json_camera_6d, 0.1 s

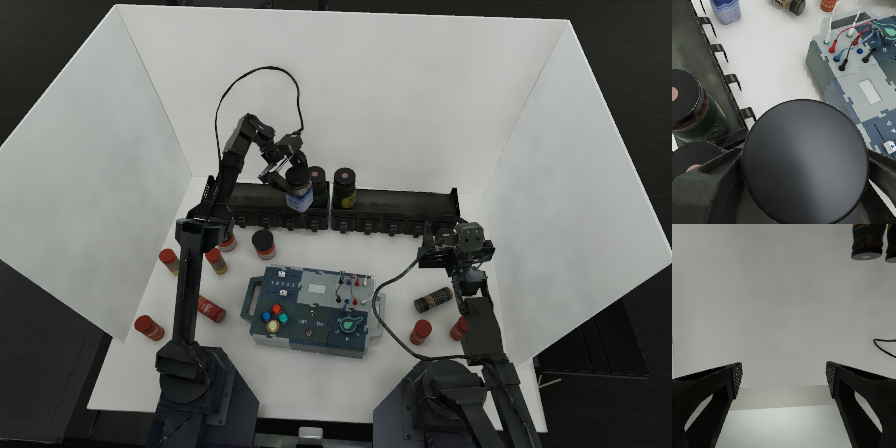R 237 2 838, -9 -73 68, -100 10 -2, 67. L -100 -108 1045, 60 70 38, -50 70 -50, 62. Camera 1096, 0 -54 -84
{"right": {"position": [0.237, 0.002, 0.838], "rotation": [0.046, 0.675, 0.737, -0.995, 0.096, -0.025], "gripper": 0.067}, "left": {"position": [-0.100, -0.108, 1.045], "rotation": [0.623, -0.110, -0.775, -0.502, 0.703, -0.504], "gripper": 0.062}}

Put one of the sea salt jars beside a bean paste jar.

{"right": {"position": [0.237, 0.002, 0.838], "rotation": [0.045, 0.675, 0.737, -0.995, 0.095, -0.026], "gripper": 0.067}, "left": {"position": [-0.146, -0.153, 1.061], "rotation": [0.699, -0.232, -0.677, -0.258, 0.800, -0.541], "gripper": 0.021}}
